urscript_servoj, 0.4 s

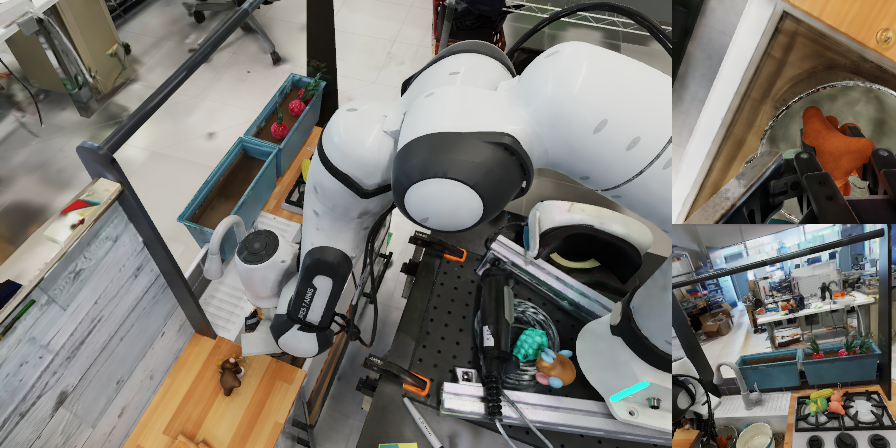R joints 8 68 0 -99 -5 166 72, 560 91 68, -3 -1 -100, 85 53 -3, 31. Camera 286 422 1017, 25 -55 -80, -91 -41 0
servoj([0.1417, 1.1901, 0.0043, -1.7277, -0.0931, 2.8981, 1.2496])
rq_move(167)

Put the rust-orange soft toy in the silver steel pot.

servoj([0.1396, 1.2440, 0.0111, -1.6861, -0.0956, 2.9374, 1.2414])
rq_move(255)
